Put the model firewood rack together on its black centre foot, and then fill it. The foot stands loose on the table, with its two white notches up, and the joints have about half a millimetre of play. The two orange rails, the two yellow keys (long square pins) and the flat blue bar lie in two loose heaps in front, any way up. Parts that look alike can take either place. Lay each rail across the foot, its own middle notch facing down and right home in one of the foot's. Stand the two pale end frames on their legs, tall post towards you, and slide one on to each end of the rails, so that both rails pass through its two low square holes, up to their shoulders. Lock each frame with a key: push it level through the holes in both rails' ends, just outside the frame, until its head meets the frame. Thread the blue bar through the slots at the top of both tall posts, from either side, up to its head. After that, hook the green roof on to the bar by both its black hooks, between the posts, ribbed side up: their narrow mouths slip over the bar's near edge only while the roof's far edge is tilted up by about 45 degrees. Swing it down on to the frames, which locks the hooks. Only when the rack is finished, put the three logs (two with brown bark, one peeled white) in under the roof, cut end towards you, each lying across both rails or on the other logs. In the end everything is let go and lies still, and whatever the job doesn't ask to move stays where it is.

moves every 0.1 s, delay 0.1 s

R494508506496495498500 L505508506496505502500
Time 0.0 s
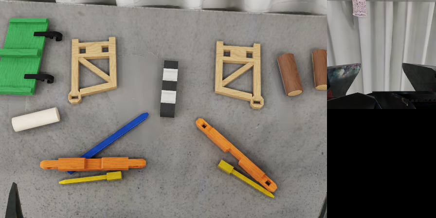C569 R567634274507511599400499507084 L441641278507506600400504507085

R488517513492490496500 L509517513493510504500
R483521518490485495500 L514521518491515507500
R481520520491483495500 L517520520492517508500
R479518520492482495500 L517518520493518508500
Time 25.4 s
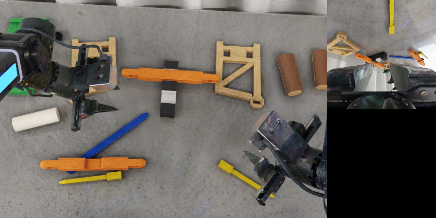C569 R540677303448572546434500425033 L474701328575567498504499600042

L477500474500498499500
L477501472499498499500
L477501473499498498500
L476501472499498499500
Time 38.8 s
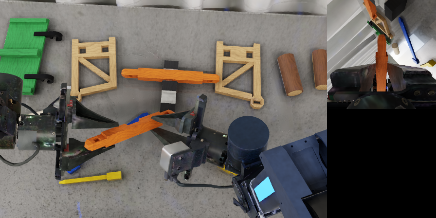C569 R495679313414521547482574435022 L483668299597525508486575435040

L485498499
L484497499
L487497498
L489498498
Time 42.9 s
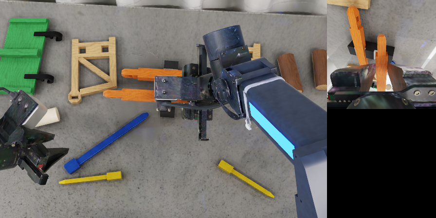C569 R507690330457587525495525403022 L454683299563570533432529568040

R508506502488503492490 L494500504512504506500
R508505503489503492490 L494500503512504507500
R506504498491502495490 L496499503508502505500
R506504497492502495490 L496498503508502504500
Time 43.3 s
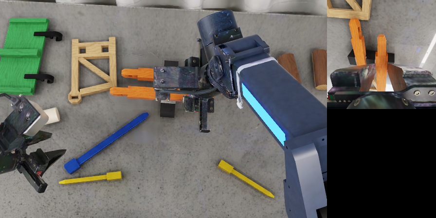C569 R509692333466593516494515401022 L452684300560570538435515574040

R506504500492503495490 L496499503508503504500
R507504501491503494490 L495499503509503504500
R507505500490503493490 L495499503510503505500
R506504497492503495490 L496499503508502504500
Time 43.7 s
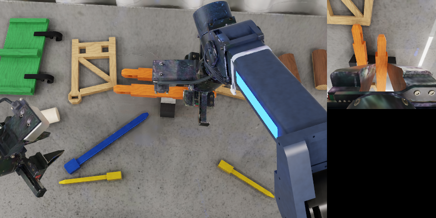C569 R510693335473596510493508401022 L451685301558569542437506578040

R505503495494502497490 L497498504505501502500
R502501496497501499490 L498497503
R501500497 L499498502
R501500497 L499498502
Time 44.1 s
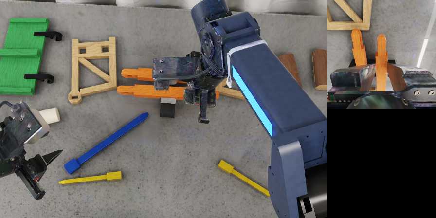C569 R512694335477597506491504400022 L450685302557569544438501579040

R500499498 L499498502
R500499498 L499498501
hold
hold
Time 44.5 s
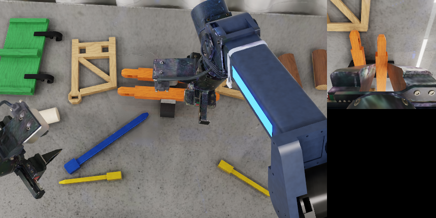C569 R512695334478597505491503400022 L450684302557569545438500579040

hold
hold
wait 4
R500502500499500501490
R500505500
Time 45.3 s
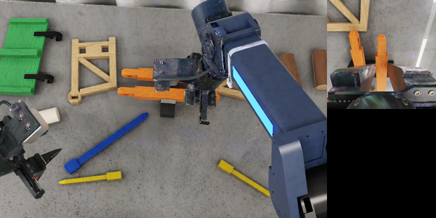C569 R512694334477597505491503400022 L450684302557568545438500579040

R500508500
R500512500
R500511500499500500490
R500511500
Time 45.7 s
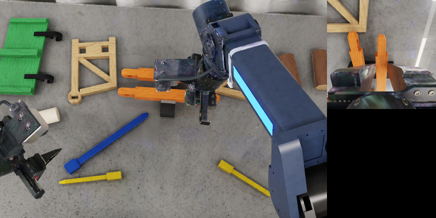C569 R512696334476597504491502400022 L450684302557568545438500579040

R500510501
R499509501
R500507501
R500505500
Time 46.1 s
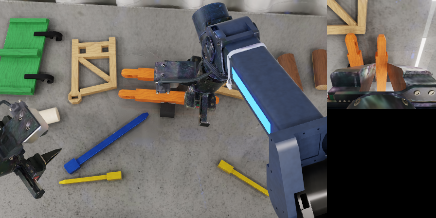C569 R512698334476597503490501400022 L450684302557568545438500579040

R500505500
R500505500
R500504500
R500504500
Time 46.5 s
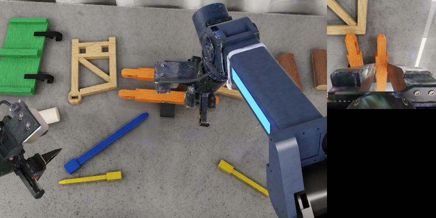C569 R512698334476597504490501400022 L450684302557568545438500579040

R500503500
hold
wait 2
R500500500500500500515
R500500500500500500515
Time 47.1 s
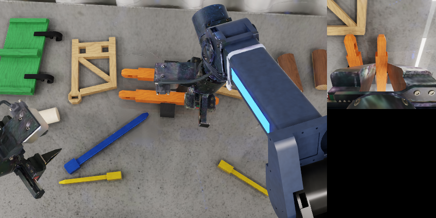C569 R512699334476597503490501400022 L450684302557568545438500579040

R500500500500500500513
hold
hold
hold
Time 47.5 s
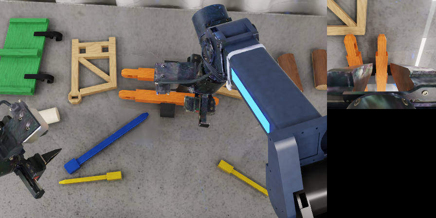C569 R512699334476597503490501400035 L450684302557568545438500579040

hold
R501493500
R502486500
R504479499
R505473500
R503481500
R501491499
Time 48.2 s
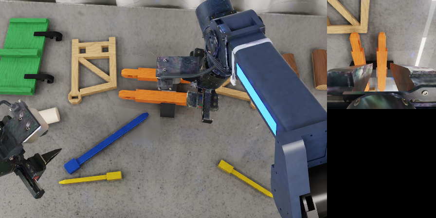C569 R513693334476597504490501401035 L450684302557568545438500579040

R500497499
R500498499
R500498499
hold
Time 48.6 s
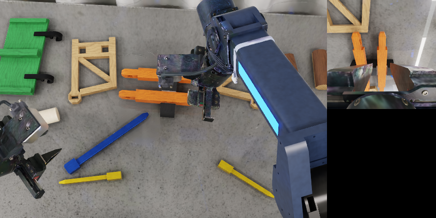C569 R513692334476597504490501401035 L450684302557568545438500579040

hold
hold
hold
hold
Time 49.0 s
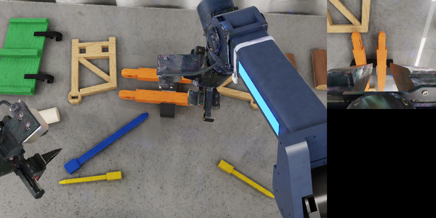C569 R513692334476597504490501400035 L450684302557568545438500579040

hold
R504499502502506502500 L501505510500493500495
R509497504503512503500 L501510521500487500495
R513496509506518505500 L500514531500481501500
R515495511507521505500 L498515535500478501500
R514496512507521506500 L497514539501476501500
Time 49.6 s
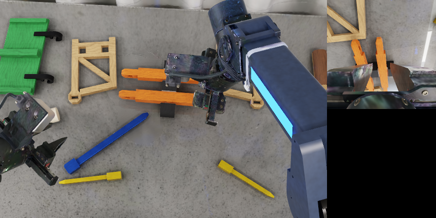C569 R517691334474596510476503403035 L451689309550569553427501568036

R514495513507521506500 L497513540502476501500
R515496512508522506500 L497512539502476500500
R515496512508522506500 L497513539501476500500
R515497513508522505500 L496513538501475500500
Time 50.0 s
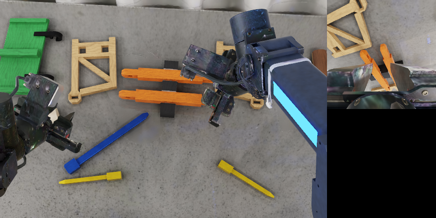C569 R524690335472593523452507413035 L451694322533569564411501545036

R516497514508522504500 L496514537501475500500
R517498514508522504500 L496514536501475500500
R517499514508522505500 L496514536501476501500
R518500513508523505500 L497514535500476501500
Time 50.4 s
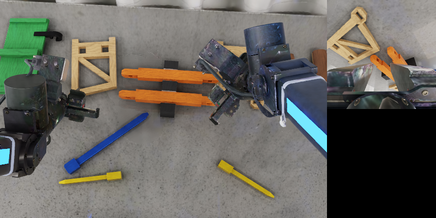C569 R530690337474589537431510428035 L452700335514568572402501519036

R518500513508523505500 L496516533500475501500
R518499514508523505500 L495511519500483501500
R519500514508523505500 L495506505499492501500
R520501513509523505500 L495502501500497501500
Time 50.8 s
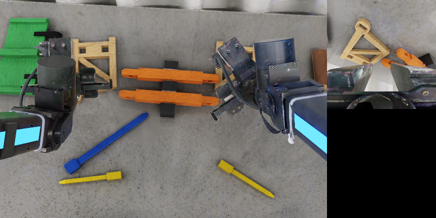C569 R536691339480585549414509449035 L452704345498569573400501496036

R519502513509522504500 L496501502
R519502513509523504500 L496500502
R519503513508523505500 L496500502
R519507510507522505500 L497500502
